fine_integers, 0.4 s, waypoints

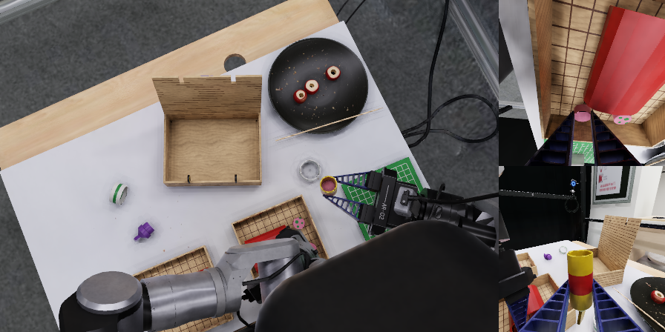R 223 -158 136, 64 77 2, 77 -64 2, 30. L 135 -85 25, 4 -25 -97, 99 17 0, 23. Camera 171 29 1129, 15 -7 -99, -43 -90 0
22294,-15760,13576,-16769,-8064,-17210,2984,13548,-8481,2477,18957,22419,-2516,2276

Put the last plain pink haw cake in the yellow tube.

22295,-15759,13572,-16753,-8087,-17211,1758,17742,-4531,13281,18669,22294,-3560,953
